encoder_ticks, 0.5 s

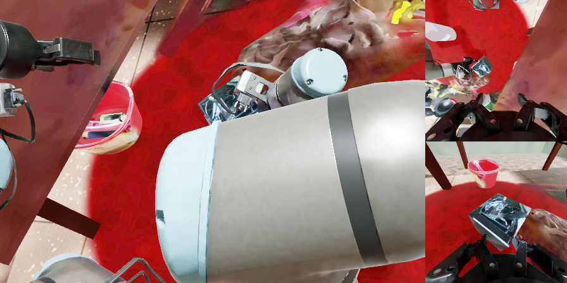R joints 104 -71 130 -169 -56 124, 433 143 57, 16 61 -78, 97 -25 0, 67. L joints 73 -127 113 -102 -82 -17, 365 316 409, 47 1 -88, -3 100 0, 88. Camera 1 -203 868, 39 44 -81, 18 -90 -40
3227,1241,3526,120,1409,3462,67,2878,602,3330,887,1119,1859,88

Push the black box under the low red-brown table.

3279,1293,3480,44,1388,3569,66,2878,602,3330,887,1119,1859,88
